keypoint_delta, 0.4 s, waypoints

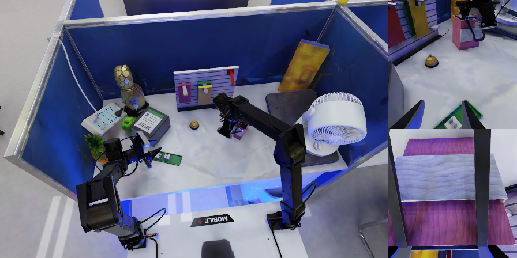R 207 809 613, 33 81 48, -82 0 58, 64. L -159 798 454, 79 25 56, 57 0 -82, 40. Camera 939, 0 83 56, 100 0 0

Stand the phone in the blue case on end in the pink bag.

R500500500511501492489501507 L500500500497500504502500496
